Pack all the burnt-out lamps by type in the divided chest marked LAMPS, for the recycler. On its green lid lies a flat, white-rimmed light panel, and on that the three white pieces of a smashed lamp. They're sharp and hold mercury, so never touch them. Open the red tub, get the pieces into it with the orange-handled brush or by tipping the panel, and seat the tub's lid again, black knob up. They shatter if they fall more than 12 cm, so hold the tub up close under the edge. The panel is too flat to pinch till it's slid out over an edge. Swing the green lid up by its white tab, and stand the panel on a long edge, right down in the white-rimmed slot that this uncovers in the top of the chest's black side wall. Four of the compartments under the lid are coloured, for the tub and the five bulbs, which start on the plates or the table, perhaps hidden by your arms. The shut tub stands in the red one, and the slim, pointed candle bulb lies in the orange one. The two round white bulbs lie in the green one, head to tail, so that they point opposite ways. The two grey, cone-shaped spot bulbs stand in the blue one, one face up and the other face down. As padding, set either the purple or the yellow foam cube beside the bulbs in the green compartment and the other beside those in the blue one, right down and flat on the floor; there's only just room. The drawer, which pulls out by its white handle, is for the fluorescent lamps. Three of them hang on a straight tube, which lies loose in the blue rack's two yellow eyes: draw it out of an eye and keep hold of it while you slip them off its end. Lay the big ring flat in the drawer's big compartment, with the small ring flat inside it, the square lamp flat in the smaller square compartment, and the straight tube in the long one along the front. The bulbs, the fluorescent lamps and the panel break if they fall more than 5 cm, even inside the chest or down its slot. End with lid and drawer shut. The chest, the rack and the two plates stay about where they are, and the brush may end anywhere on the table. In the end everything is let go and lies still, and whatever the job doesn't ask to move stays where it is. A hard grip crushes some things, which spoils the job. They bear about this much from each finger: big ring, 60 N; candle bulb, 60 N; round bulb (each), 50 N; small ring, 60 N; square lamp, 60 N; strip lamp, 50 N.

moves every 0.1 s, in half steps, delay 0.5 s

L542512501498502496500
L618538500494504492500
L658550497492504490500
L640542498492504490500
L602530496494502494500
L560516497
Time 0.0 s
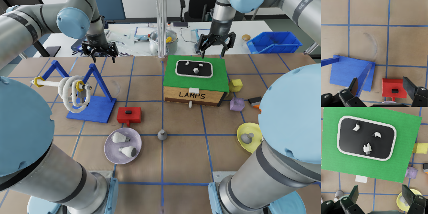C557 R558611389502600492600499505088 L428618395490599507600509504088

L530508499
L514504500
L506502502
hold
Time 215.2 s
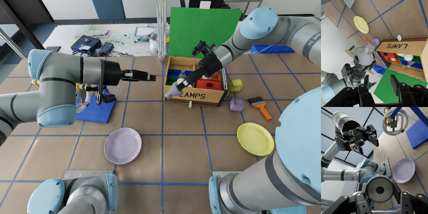C557 R512604336418533453500582557055 L489595344583548529444561556046

L233532589432410523500
L299524557450432517500
L249524546440416519500
L206522529434402523500
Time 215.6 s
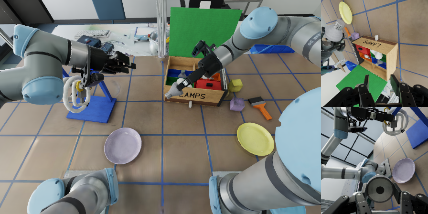C557 R512604336418533453500582557055 L466599363566565537426565518046

L254516516446420519500
L220512497440408521500
L294506490456432517500
L265502470450422519500
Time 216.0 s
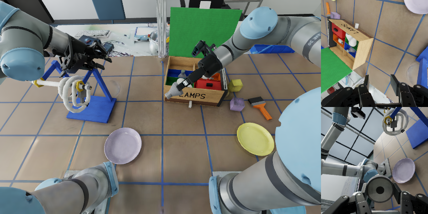C557 R512604336418533453500582557055 L440603373548579538421558480046

L249496452448416521500
L297496455458432517500
L291492442458430519500
L305488435460434519500
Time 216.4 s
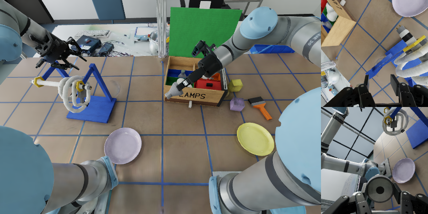C557 R512604336418533453500582557055 L406605377527592530434540437046

L321486433464438519500
L357486442470450515500
L403490458480466510500
L444494473488480506500
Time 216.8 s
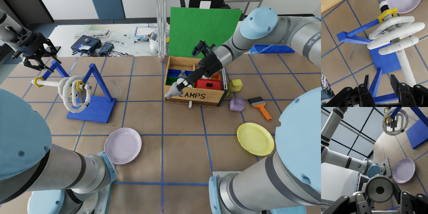C557 R512604336418533453500582557055 L378605373512598517455520413046

L470498485494490504500
L486498492496494502500
L492500496
hold
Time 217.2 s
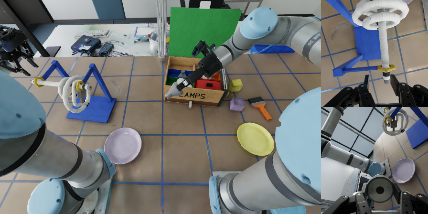C557 R512604336418533453500582557055 L357604366502600504478504403046

hold
hold
hold
hold
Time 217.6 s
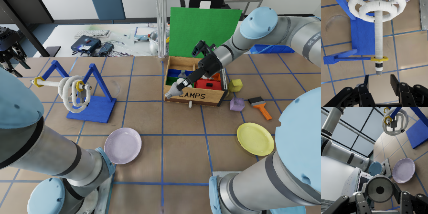C557 R512604336418533453500582557055 L352603364500600500484500401046

R502504502502498498490
R510518512508492492490
R525538530518482484490
R541562555530470471490
R560584587539462457490
R578604627551456443490
R593616668561454431490
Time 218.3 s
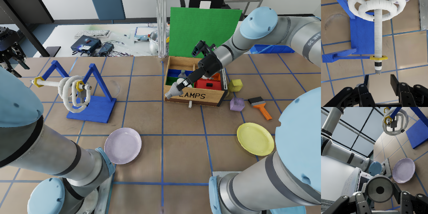C557 R512604336418533453500582557055 L351603363500600499485499401046

R604618712569458423490
R583590679557470439490
R584578707561474435490
R582564729565482435490
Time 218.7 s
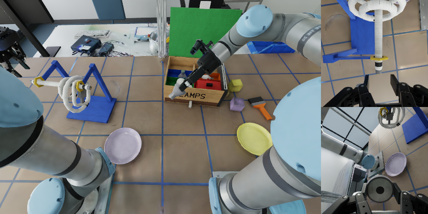C557 R517611342427546449502575566055 L352603364500600500485500401046

R582548755571486431490
R564532707557490445490
R558516709557496449490
R549502695555500453490
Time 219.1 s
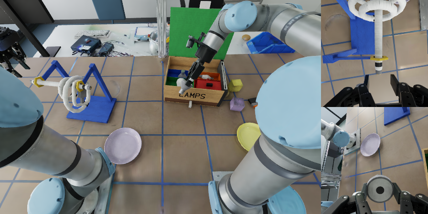C557 R528625362454576454507555583055 L352603364500600500485500401046

R543492679551502459490
R532488643541502467490
R522488598528502478490
R511492560518502488490
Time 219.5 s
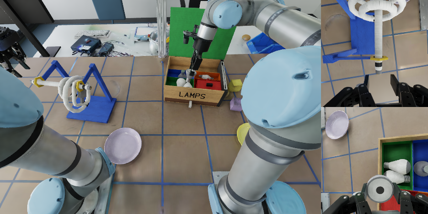C557 R537631389479594474512529595055 L352603364500600500485500401046

R507494532510500494490
R502496516
R500498508
R500498504
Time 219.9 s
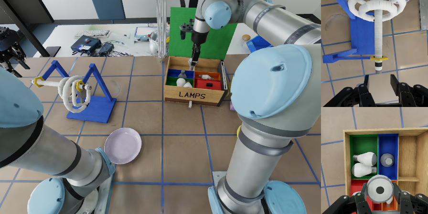C557 R542631410496600494515506599055 L352603364500600500485500401046

hold
hold
hold
hold
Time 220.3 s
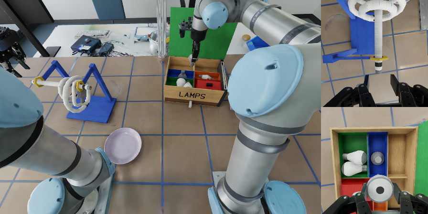C557 R544631415500600500516501599055 L352603364500600500485500401046

hold
R500514500
R500526500
R500536500
R500546498
R500550498
R500546498
R500548498
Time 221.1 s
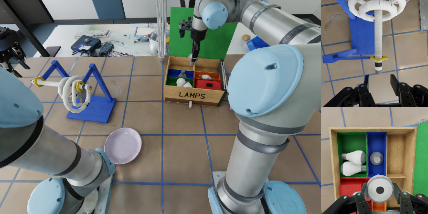C557 R544631416500600500515500599055 L352603364500600500485500401046

R500548498
R500550498
R500550498
R500552498
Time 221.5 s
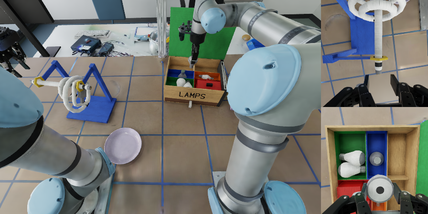C557 R544635416500600500515500599055 L352603364500600500485500401046

R500548498
R500548498
R500548498
R500550498
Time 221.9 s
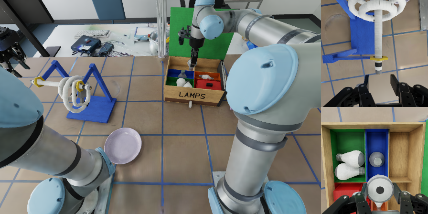C557 R544641416500600500515500599055 L352603364500600500485500401046

R500552498
R500552498
R500548498
R500542498
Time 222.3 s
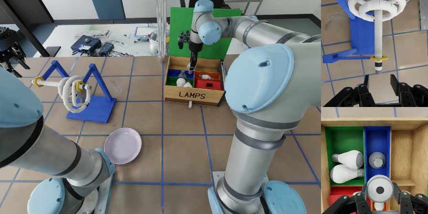C557 R544646416500600500515500599055 L352603364500600500485500401046

R500536498
R500528498
R500524498
R500516498
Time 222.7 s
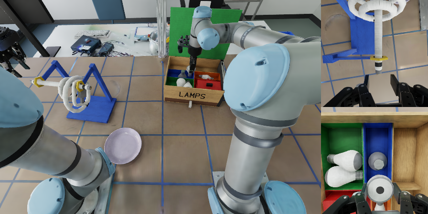C557 R543652416500600500515500599055 L352603364500600500485500401046

R500512498
R500508498498502500517
R500504498498502500517
R500504498498502500517
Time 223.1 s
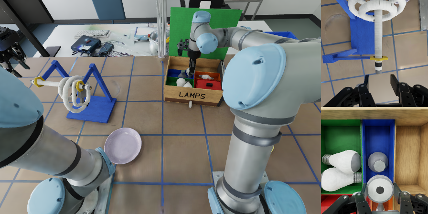C557 R543657416500600500515500599055 L352603364500600500485500401046

R500502498500500500517
R500500498500500500514
R500500500
hold
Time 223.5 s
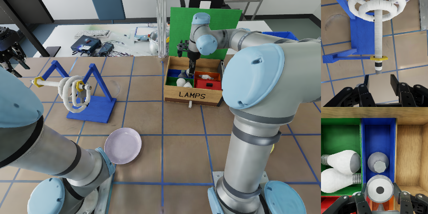C557 R543658416500600500515500599055 L352603364500600500485500401046

hold
hold
hold
hold
